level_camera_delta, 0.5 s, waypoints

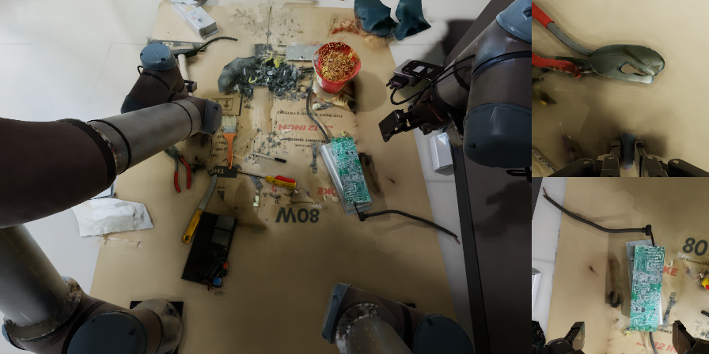R 304 502 318, -1 99 15, -99 1 -17, 87. L -258 766 499, 0 100 0, -73 0 69, 18. Camera 779, 0 92 39, 100 0 0

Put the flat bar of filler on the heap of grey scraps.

R500500500500500500501 L500497501500498500482
